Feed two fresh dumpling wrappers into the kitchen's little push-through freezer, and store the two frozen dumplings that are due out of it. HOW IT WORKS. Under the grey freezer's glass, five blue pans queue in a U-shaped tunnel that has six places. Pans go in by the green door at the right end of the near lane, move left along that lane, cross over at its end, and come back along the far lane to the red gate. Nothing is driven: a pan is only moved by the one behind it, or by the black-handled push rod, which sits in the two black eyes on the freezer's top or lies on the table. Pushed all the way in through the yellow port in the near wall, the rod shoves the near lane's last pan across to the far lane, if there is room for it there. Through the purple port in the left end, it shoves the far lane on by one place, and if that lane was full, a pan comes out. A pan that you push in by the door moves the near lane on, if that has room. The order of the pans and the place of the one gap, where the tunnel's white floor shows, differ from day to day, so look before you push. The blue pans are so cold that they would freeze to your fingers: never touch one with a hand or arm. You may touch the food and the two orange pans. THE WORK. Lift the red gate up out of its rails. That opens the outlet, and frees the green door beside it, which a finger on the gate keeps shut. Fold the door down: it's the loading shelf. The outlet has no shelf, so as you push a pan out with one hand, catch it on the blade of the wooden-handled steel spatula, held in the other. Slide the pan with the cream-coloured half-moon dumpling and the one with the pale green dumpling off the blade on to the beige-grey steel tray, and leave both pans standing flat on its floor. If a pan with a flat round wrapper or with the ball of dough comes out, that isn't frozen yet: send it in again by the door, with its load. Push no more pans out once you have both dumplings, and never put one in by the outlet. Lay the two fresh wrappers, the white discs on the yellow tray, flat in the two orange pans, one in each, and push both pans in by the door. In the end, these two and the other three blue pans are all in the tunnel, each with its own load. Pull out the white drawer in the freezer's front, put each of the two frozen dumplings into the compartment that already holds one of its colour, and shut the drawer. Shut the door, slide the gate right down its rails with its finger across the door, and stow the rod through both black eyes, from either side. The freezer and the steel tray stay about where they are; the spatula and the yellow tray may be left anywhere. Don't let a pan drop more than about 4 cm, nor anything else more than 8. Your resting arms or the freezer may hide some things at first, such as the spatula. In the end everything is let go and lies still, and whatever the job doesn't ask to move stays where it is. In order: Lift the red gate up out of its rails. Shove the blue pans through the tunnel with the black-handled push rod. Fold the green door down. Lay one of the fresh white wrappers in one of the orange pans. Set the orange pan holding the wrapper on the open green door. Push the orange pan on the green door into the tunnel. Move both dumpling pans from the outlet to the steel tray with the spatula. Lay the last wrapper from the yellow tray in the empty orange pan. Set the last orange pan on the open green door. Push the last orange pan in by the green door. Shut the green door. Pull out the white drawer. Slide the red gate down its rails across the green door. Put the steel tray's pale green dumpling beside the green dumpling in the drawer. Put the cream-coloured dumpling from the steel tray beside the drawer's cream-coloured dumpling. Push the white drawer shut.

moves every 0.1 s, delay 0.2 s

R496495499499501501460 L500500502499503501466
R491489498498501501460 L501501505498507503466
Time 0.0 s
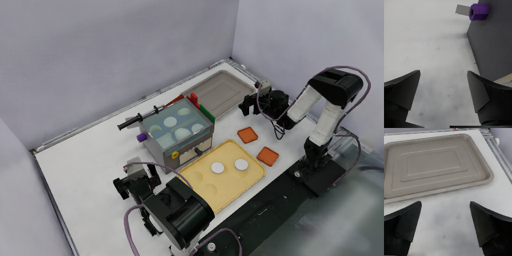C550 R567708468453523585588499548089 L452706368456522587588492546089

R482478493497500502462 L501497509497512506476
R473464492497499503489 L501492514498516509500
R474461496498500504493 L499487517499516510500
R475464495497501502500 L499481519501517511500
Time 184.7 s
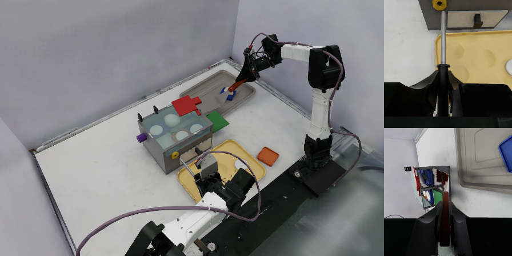C550 R552684477412548500546585525012 L510696354454548575584494555018

R503503501 L451505488494512507490
R502502501 L457497492496516506490
R502502501 L466496496495522508490
R502502501 L470502497491525510490
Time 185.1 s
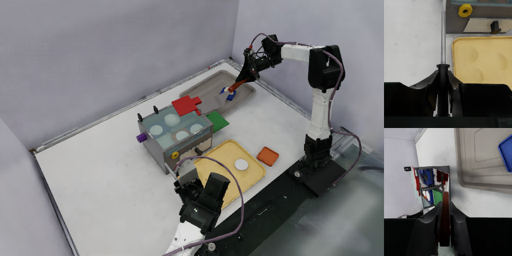C550 R553685477412548500546585525012 L495693348455548575583491555018

R502502502 L483505501492526508490
R502502502 L488503506494530506490
R502502501 L489497511497534505490
R502502501 L478492512499533505490
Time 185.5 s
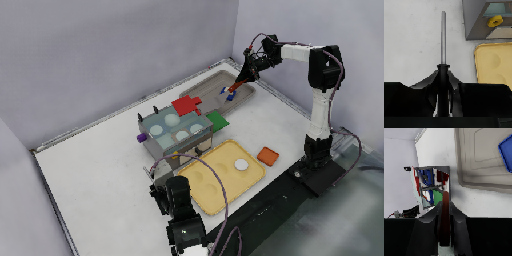C550 R553685477412548500546585525012 L479692343455551573585498553018

R501501501 L485486514503529506490
L485480522507533511490
L481479524510533516490
R501502501 L474480519510528517490
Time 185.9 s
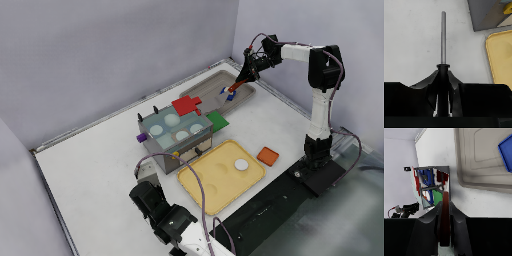C550 R553685477412548500546585525012 L470695340468559574591499540018

R502501501 L469485520510526520490
R501501501 L472488522511527524490
L475490524513527527490
L475491524514525528490
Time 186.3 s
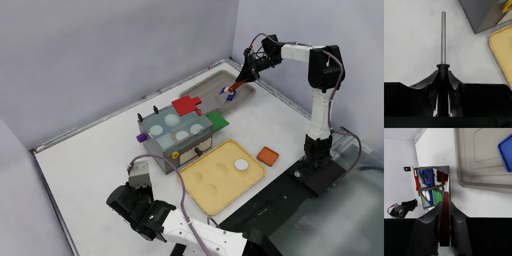C550 R553685477412548500547585525012 L462694343478554581597506522018

L478492524514523529490
L482495524514522529490
L486498523513520529490
L488500522513520528490
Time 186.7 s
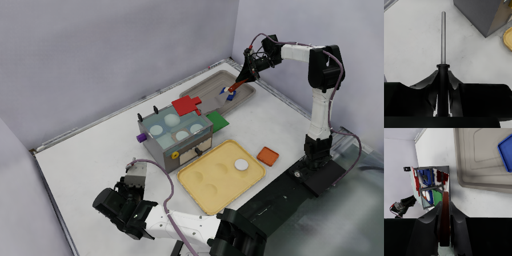C550 R553685477412548500547585525012 L453693348484544588596526505018

L488499522513519528490
L488498522514519528490
L487496521514518529490
L487493520514518530490
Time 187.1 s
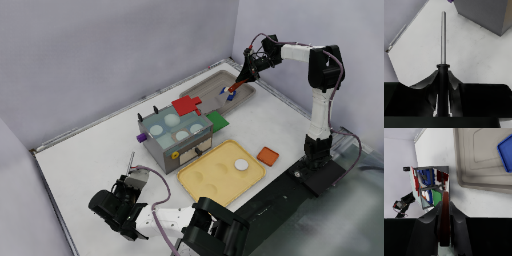C550 R553685477412548500547585526012 L447695354489533594588547494018

L487490520514518531490
L487489520514519532490
L488490519514519532490
L487488519514519532490
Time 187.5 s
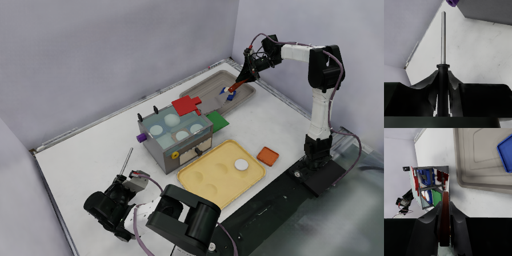C550 R553685477412548500547584526012 L440697359495523597574566488018

L487486519515518532490
L488487519514518532490
L490489518514518531490
L491491517513518531490
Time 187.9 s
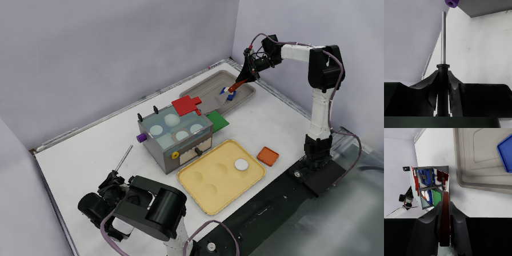C550 R553685477412548500547584526012 L434699365504514599555583487018

L493493516513519530490
L494495515512519529490
L496497514511517526490
L498499512510516524490
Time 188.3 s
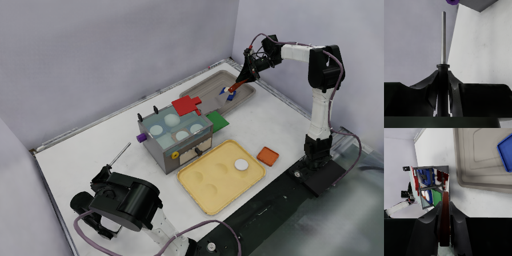C550 R553685477413548500547584526012 L427699370515506599530595490018

L504502510507514516490
L507506508504512509490
L511505507503510505490
L513506507501509502490
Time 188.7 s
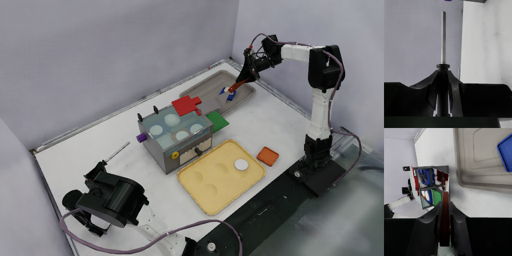C550 R553685477413548500547584526012 L423698374525502597508600496018

L515507507501509500490
L515505507501508500490
L514505507500507499490
L515506507500507498490
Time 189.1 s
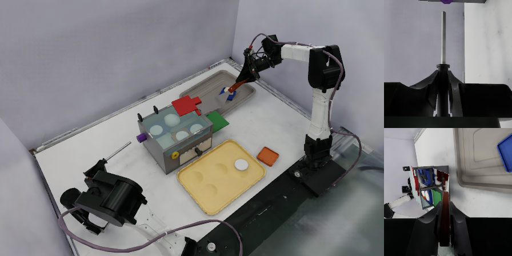C550 R553685477413548500547584526012 L423698376529501596502600498018

L515505507499507498490
L515505507499507497490
L515505506499506497490
L515505506499506497490
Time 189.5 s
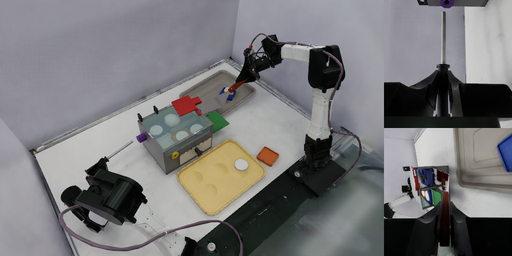C550 R553685477413548500547584526012 L424698377532501595501600498018

L515503506499506497490
L514503506500506497490
L513502505500505498490
L512501504500505498490
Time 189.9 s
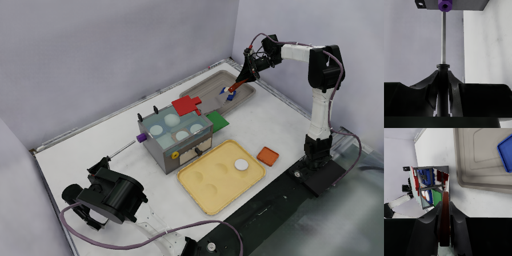C550 R553685477412548500547584526012 L425699379533501594502600498018

L508502503499503498490
L505504502499501498490
L502505502499499498490
L500504502499498498490
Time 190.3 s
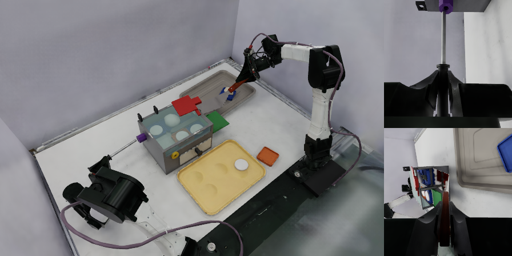C550 R553685477412548500547584526012 L426698380534501594501600498018

L501504502
L503506501498499497490
L505507501498500497490
L505507501498501496490
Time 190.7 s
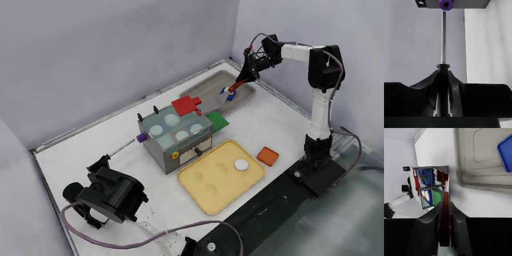C550 R553685477412548500547584526012 L425698380532502595500600498018

L506506501499501497490
L506505501499501497490
L506504501499501497490
L507506501499502497490
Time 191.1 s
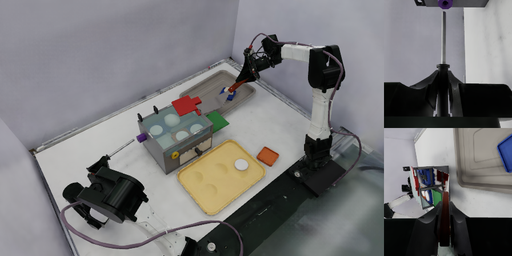C550 R553685477412548500547584526012 L424698380531502595501600498018

L507506501499502497490
L507506501499502497490
L507506501499502497490
L507506501499502497490
L507507501499502497490
L507507501498503496490
L508507502498504496490
L508506502498504496490
L509504503499505497490
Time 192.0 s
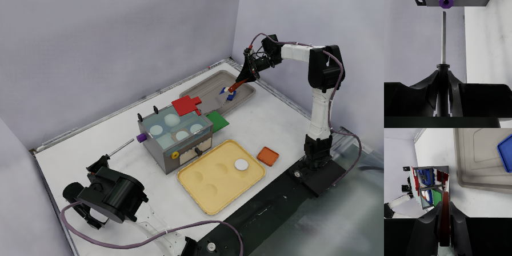C550 R553685477412548500547584526012 L424698380531502595500600498018

L509503502500505498490
L510501502500505498490
L510502502500505498490
L511503501500505498490
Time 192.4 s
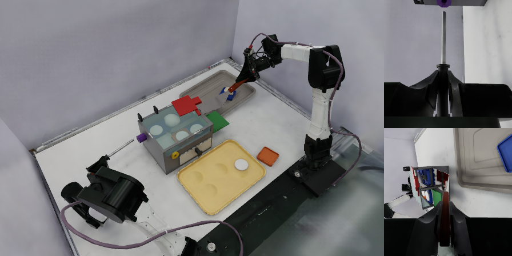C550 R553685477412548500547584526012 L424699380531502595501600497018

L511502501500505498490
L511503501500505498490
L511503501500505497490
L511503501500505497490
L511503501500505497490
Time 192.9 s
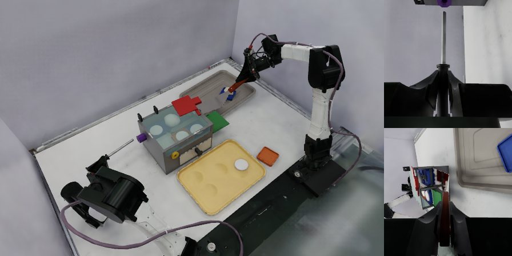C550 R553685477412548500547584526012 L424699380531502595501600497018

L511503501499504497490
L511504501499504497490
L511505501499504497490
L510503501499504497490
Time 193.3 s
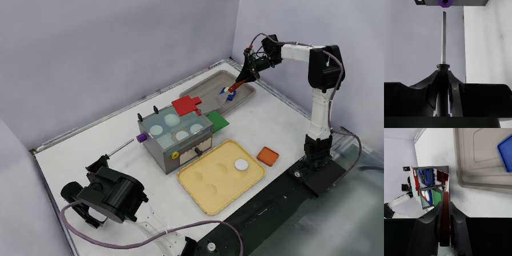C550 R553685477412548500547584526012 L424699380532502595501600497018

L510502501500504498490
L510501501500504498490
L510500502500504498490
L510501502500504498490
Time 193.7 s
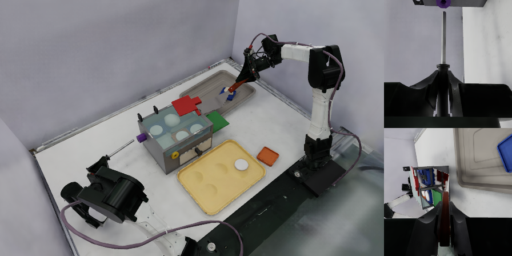C550 R553685477412548500547584526012 L424699380532503595502600497018

L510501501500504498490
L510501501500504498490
L510501502500504498490
L510501502500504498490
L510501502500504498490
L510501501500504498490
L513501502500506498490
L516501502500507497490
L516502502500507497490
L514501501500506497490
L512501500500505498490
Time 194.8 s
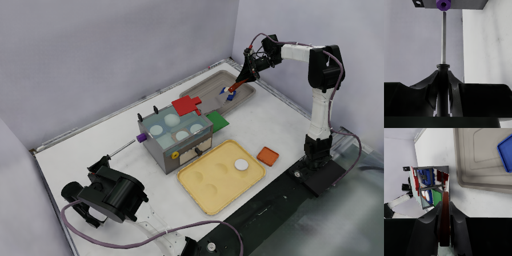C550 R553685477412548500547584526012 L425699381534502594502600497018

L507500500500503498490
L504500499500501499490
L501500499
hold
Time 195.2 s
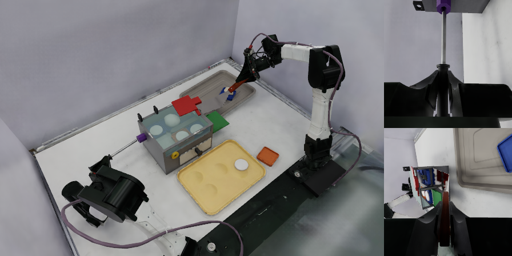C550 R553685477412548500547584526012 L426700381535502594503600497018

L502500499
L502501499
L502501499
L502501499
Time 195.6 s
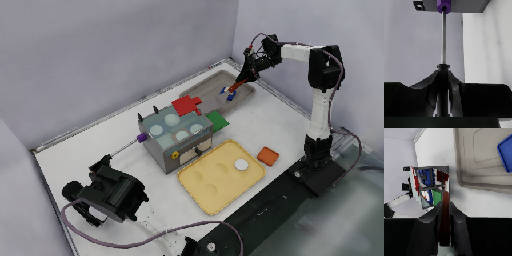C550 R553685477412548500547584526012 L426699381535502594502600497018

L502501499
L502501499
L502501499
L502501499
L502501499
L502501499
L502501499
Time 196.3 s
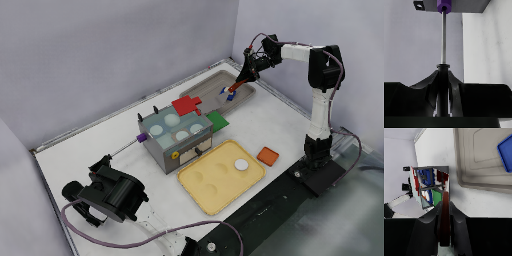C550 R553685477412548500547584526012 L426699381535502594503600497018

hold
L503501503
L504501505500501500490
L505501507
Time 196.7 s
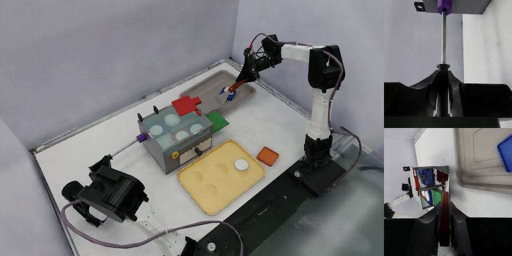C550 R553685477412548500547584526012 L426699381536502593503600497018

L507503509499502499490
L508504510499503499490
L506504509
L506503507
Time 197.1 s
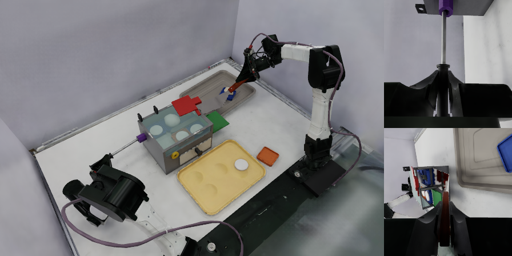C550 R553685477412548500547584526012 L427699382537501593503600497018

L506502505
L506502505
L505502505
L505501505
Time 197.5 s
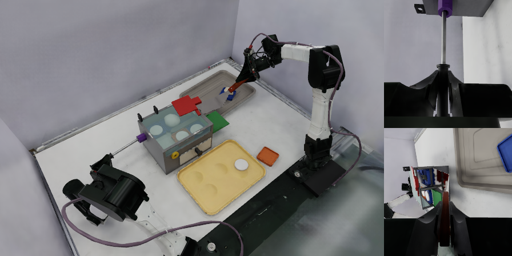C550 R553685477412548500547584526012 L427699382537502593504600497018

L504501505
L504500504
L504500504
L503500504
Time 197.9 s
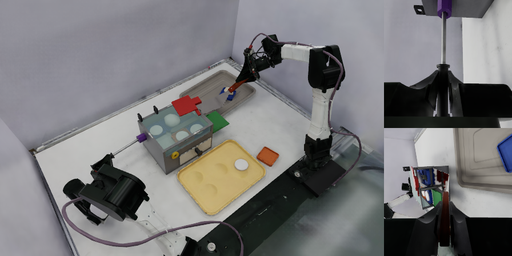C550 R553685477412548500547584526012 L428699382538502593504600496018

L503500503
L503500503
L503500503
L503500503
L503500503
L503500503
L501499502
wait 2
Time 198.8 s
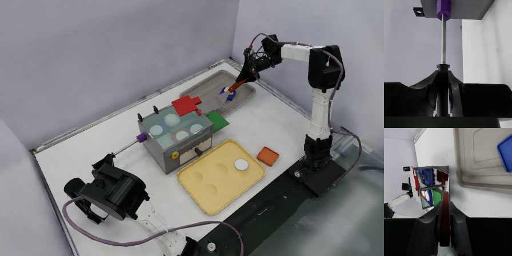C550 R553685477412548500547584526012 L428700383539502592504600496018

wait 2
L503500505
L506501511
L514503516500501499490
L519505518
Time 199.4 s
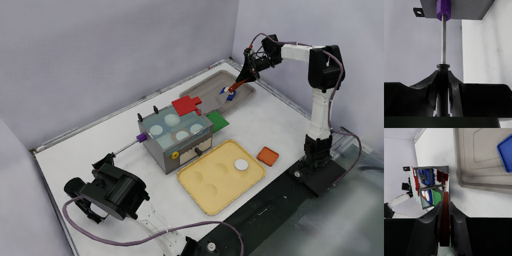C550 R553685477412548500547584526012 L429699384539502592503600497018

L522505518499500498490
L522504517499499498490
L522504516499499498490
L522503517499499498490
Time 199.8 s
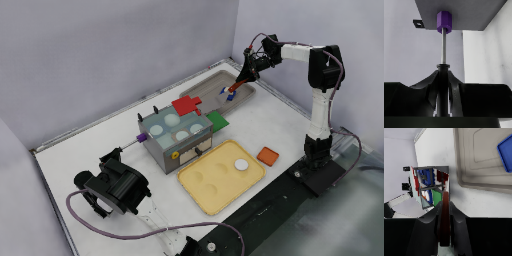C550 R553685477412548500547584526012 L435699390543502590502600497018

L523503518500500499490
L522503517
L516502511
L513502510500499500490
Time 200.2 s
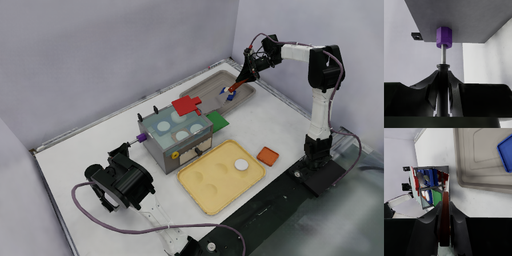C550 R553685477412548500547584526012 L442699396545502589503600496018

L510502508
L510502508
L509501508
L506501506
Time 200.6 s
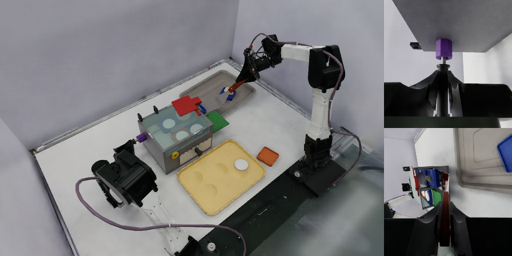C550 R553685477413548500547584526012 L446699400546502589503600496018

L505501505501498500490
L504500505
L505500506
L506500505
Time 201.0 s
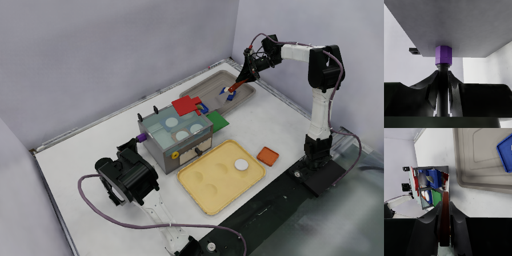C550 R553685477413549500547584526012 L448699401547502588503600496018

L507501504501499501490
L507501503
L506501504
L506501504
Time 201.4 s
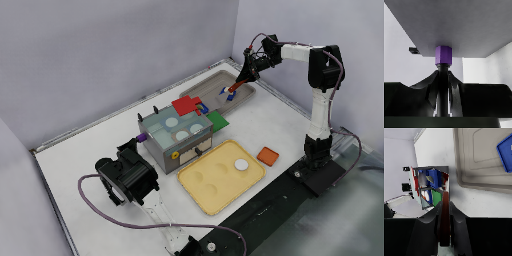C550 R553685477413549500547584526012 L448699401547502588504600496018

L506501504
L506501504
L506501504
L506501504
L506501504
L505501504
L505501504
L506501503
L506501503
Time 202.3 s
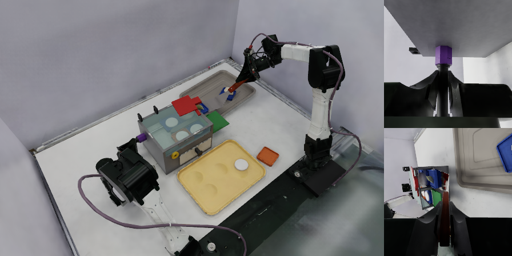C550 R553685477413549500547584526012 L448699401546502589503600496018

L506501503
L506500504
L506501504
R506499503499499501490 L501501498
R512498506 L497501493500502501490
R519496511 L485500484501500501490
R523494512 L474499476
R516494505498498502490 L474499476
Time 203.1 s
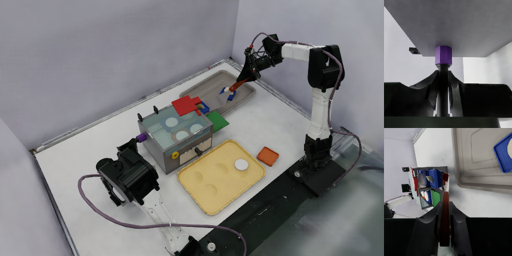C550 R555685479413549501548584526012 L448699401546502589503600496018

R519495496498504501490 L467499471501498501490
R523495489498509500490 L466499469501498501490
R519495487498509500490 L472499474
R522489482500514501490 L469497471500499500490
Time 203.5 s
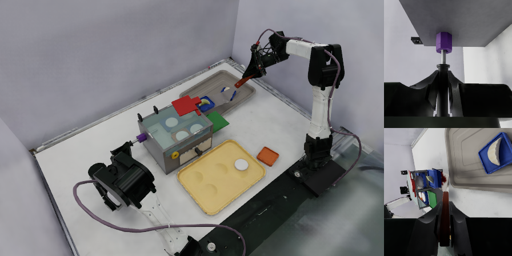C550 R562686484414550504550583525012 L442699396545502590502600497018

R524486481503518501490 L467497469500498500490
R519490481502516501490 L472497474
R517491485502519501490 L472498467500495499490
R515495490504522501490 L474500462499492498490
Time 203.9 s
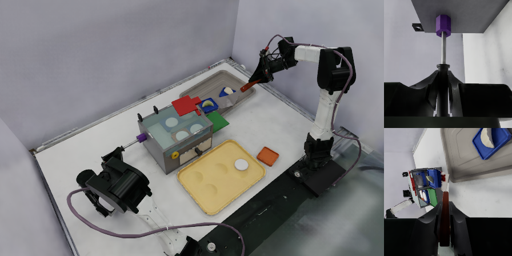C550 R569686477415550513552584516012 L435700390543502590501600498018

R512502491502519500490 L479499467499492497490
R509501491502521500490 L473490472496489495490
R504499496504523501490 L469480481493487494490
R503502497503519501490 L475479487494489495490
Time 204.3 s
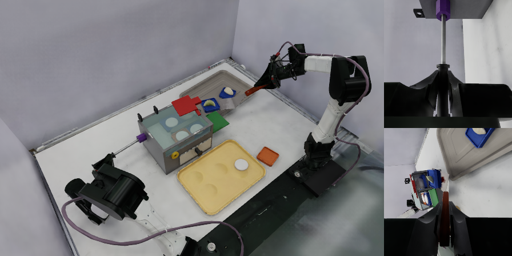C550 R573685470418550526554584508012 L428700382538502593501600498018

R504501498503520501490 L481471500493492494490
R502498503504519501490 L490471510491495491490
R503502499504521500490 L496472517488497488490
R505503495504524501490 L500467521487499486490
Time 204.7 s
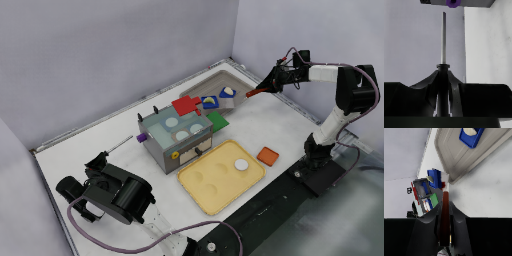C550 R575687467423550539554584498012 L423694382531505595505600493018

R506502496505528501490 L502467519487499483490
R508503496505531502490 L502481513488499484490
R510501498505533502490 L503494508490499486490
R511500502506532502490 L506500506493501490490
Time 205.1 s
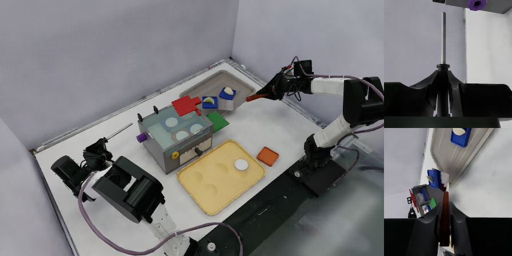C550 R576690461432552552554583487012 L424684391533511594513598483018

R513500504506532502490 L509499506497504493490
R511507508503527498490 L507496505499504495490
R510514510499523495490 L504495504500504497490
R506511516500517492490 L499496499500502497490
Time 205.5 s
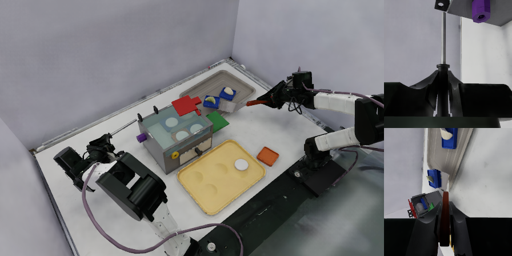C550 R577694456445553565551583476012 L427684395536515592520595477018

R504509517501512489490 L496496496500500498490
R502501518502509490490 L496498494
R499489521504507491490 L496499494
R499486520504507492490 L496498494
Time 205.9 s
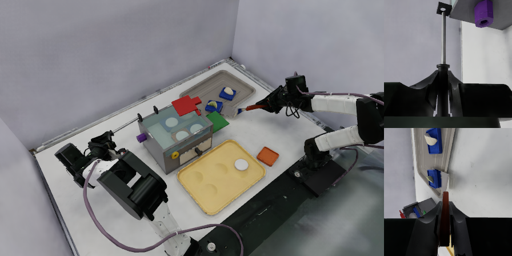C550 R577700456456561566555577466012 L428683396538515591520595476018

R499487518503507492490 L496498494
R499489516502506492490 L496498494
R500490515501506491490 L496498494
R501491514501506491490 L496499494
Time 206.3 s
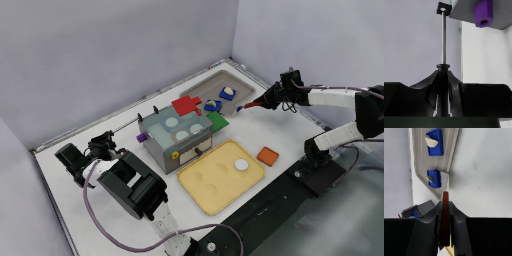C550 R574698458460564565559573464012 L428683396538515591520595476018

R502492513501507491490 L496498495
R503493512501507491490 L496498495
R503493512501507491490 L497498496
R504493511501507492490 L497498496
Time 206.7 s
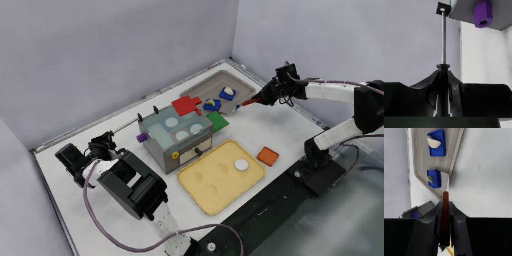C550 R572695460463567564562569463012 L428683396538515591520595476018

R504494511501507492490 L497497496
R504494511501506491490 L497497496
R504494511500506491490 L496497496
R504494511500506491490 L497497496
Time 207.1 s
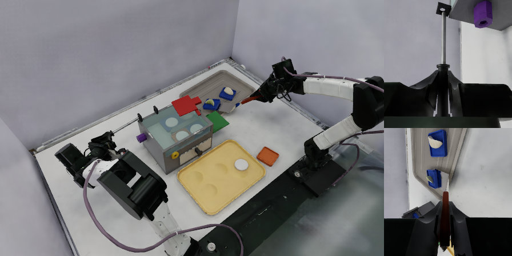C550 R570693461466570562565566462012 L428683396538515591520595476018

R504494510501506491490 L496497496
R507495508501506490490 L497497496
R510495507502505490490 L497498496
R517499499501504492490 L496497496
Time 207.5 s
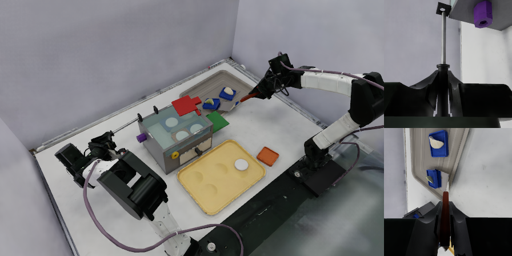C550 R568690463468573560567562460012 L428683396538515591520595476018

R523502492501502494490 L496497496
R527504489501502495490 L496497496
R530505486502502495490 L497497496
R529507487502502495490 L497497496
